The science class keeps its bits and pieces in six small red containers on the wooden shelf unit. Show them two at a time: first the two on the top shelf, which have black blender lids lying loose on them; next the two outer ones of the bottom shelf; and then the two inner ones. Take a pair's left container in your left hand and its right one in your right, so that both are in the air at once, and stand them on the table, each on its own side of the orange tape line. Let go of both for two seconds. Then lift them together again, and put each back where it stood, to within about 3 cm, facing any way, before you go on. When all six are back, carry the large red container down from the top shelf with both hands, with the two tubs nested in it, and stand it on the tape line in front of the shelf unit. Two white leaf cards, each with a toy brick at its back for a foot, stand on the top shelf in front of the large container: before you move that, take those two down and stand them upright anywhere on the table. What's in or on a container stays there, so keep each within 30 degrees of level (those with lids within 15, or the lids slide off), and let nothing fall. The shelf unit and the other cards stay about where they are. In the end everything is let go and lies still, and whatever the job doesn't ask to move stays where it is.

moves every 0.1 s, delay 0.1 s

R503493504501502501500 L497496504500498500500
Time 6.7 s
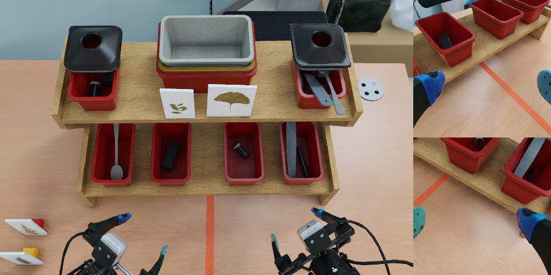C563 R545706303463546581586484549093e568668210 L473697298561529574578498437093e432666209

R507486509502504502500 L495491509501495499500
R515469519504508503500 L489481520503489498500
R521456527506511504500 L485472529505485498500e503509506
R524445534509512505500 L482466534506482498500e504514510
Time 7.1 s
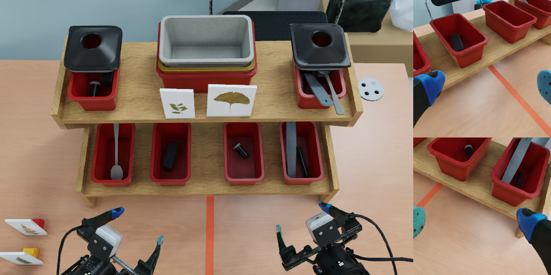C563 R550696309469542586592488539093e569669212 L468693305550527582586497449093e433668210

R525443535509512505500 L482465535506482498500
R526441535510513504500 L481463536506482498500
R525441534510513504500 L481462535506481498500
R525441534510512504500 L481461535507481498500
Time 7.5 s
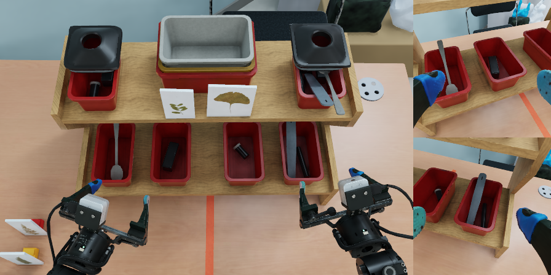C563 R561675322484531594598494519093e572673222 L459680319525523594597498475093e435675218

R525440534511512504500 L483463535507482498500
R525443532510512503500 L484465533507483499500
R524448530509512503500 L485466531507484499500
R516462522507508502500 L489476523504489499500
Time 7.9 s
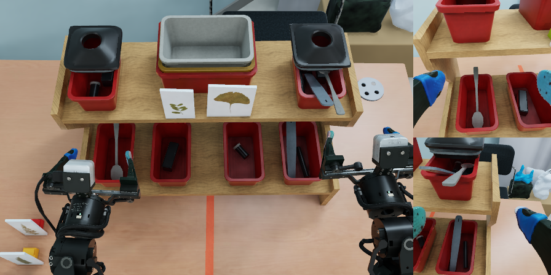C563 R571653335500517598600499501093e578673237 L451667332499516599600499501093e437683232

R510475514504505502500 L494484515503493499500
R505489507 L498493507502497500500
R502495503 L501497503
hold
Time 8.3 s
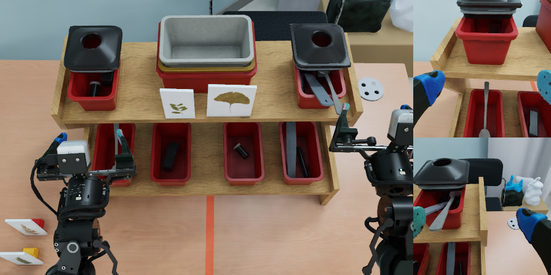C563 R573647338503514599600500497093e580672244 L448663336493514599600499507093e437685240

L502499501
hold
hold
hold
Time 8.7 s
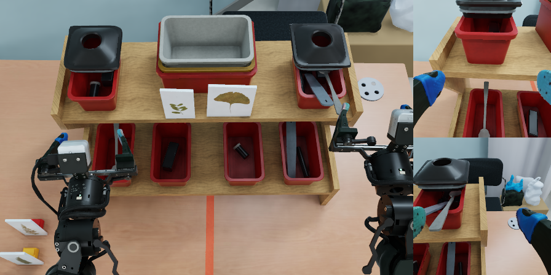C563 R573647338504514599600500496093e580672244 L449663336494514599600498507093e437685240

hold
hold
R499504507500499499500 L500500501
R498509514500498500500 L499500502
R491511513 L499502505
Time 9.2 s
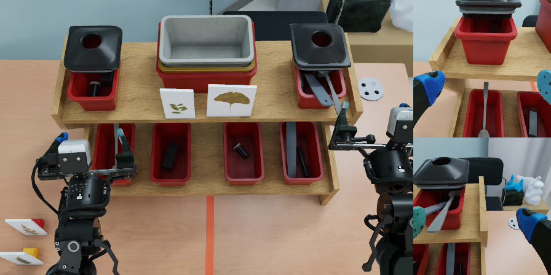C563 R573648340503514599600500497093e580672245 L449664336494514599600499507093e438685241

R484510510 L499503508
R478509506 L500505511
R477507503 L499505513
R483509500 L499507516
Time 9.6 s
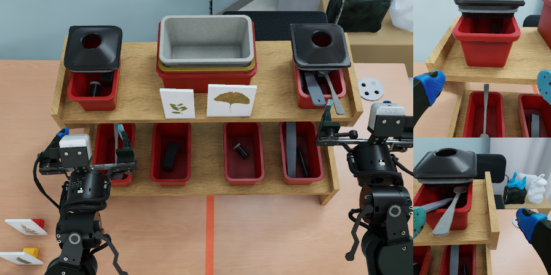C563 R567654344503516599600500497093e578674248 L448665340494514599600499507093e438685244

R489512499 L498507517500501499500
R493521499 L499507519
R494528499 L498506521
R488529501 L499505522
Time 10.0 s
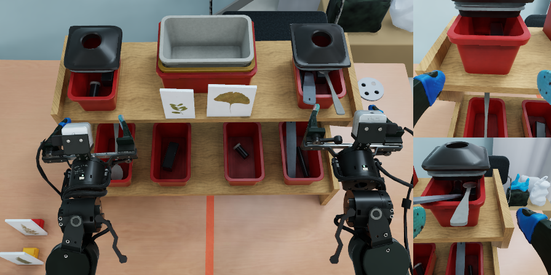C563 R564658344502513599600500498093e575676247 L448668347494514599600498506093e439685248

R482527503 L498504522
R481520509500501500500 L498502522
R485514514500503500500 L499501522
R492504525 L499500521
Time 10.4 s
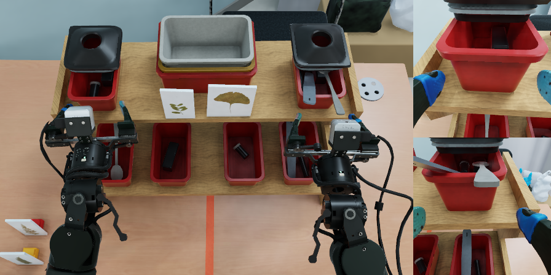C563 R557669347505515599600499495093e570679249 L447669357494514599600498506093e441685257

R498500533 L499500520
R502497536 L499500518500500500495
R501498535 L500500516500501500495
R500499529501500500495 L499500513
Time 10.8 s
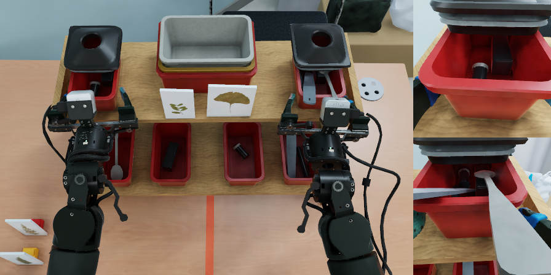C563 R557669361505514599600500495093e567679259 L447669364495514599600498505089e442683263

R501499522501500500495 L499500511
R500500513 L500500507
R500499507 L500500504
R498499503500499500461 L500500502500500500462
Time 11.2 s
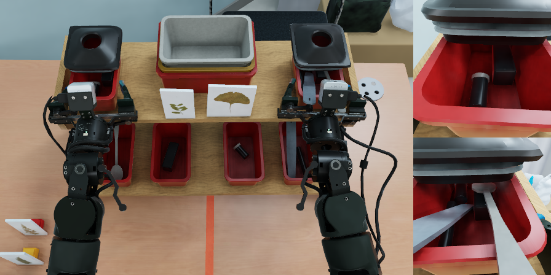C563 R557669367505514599600500495089e565678265 L446669367495514599600498505088e442682265

R499499501500500500462 L500500501500500500462
R500499501501500500475 L500499500500500500476
R500499500501500500475 L500500500500500500476
R499499500500500500475 L500499500501500500476
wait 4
R500495500 L500495500
R500490500 L500490500
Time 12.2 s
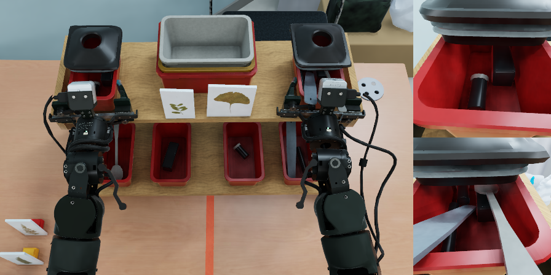C563 R557669367505514599600500495076e564678266 L446669367495514599600498505075e442682266

R500487500 L500486500
R499483500 L500482500
R500485500 L499484500
R501486501504500500490 L498488500
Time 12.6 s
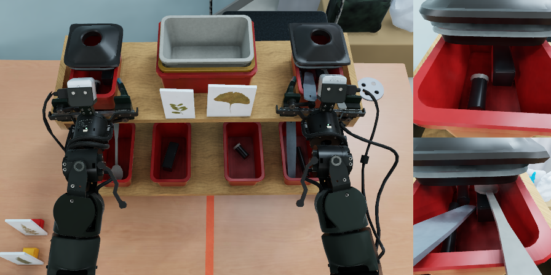C563 R556668367504518598600500496076e565677267 L447667367496516599600498505075e442681267

R502489501504500500490 L498493500
R502489501504500499490 L498493500
R502489501504500499490 L498493500
R502489501504501499490 L499494500
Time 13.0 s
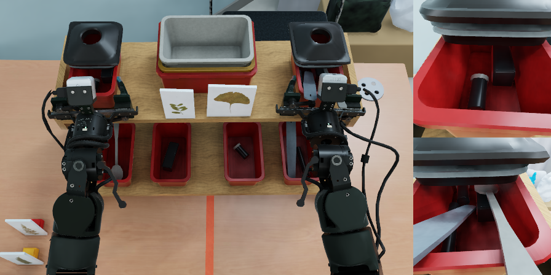C563 R556667367504518598600500496076e565677267 L447666367496515599600498505075e442681267

R501491500503500500490 L499496500
R500494500 L499498500
R501497500
hold
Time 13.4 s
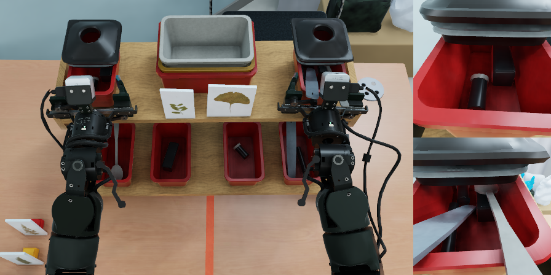C563 R557665367504515599600500496076e565677267 L447665367496514599600498505075e442681267

hold
hold
R499498493 L500498494500501500490
R499497487500498500490 L500497488500502500490
R499496471500495500490 L499496471499505500490
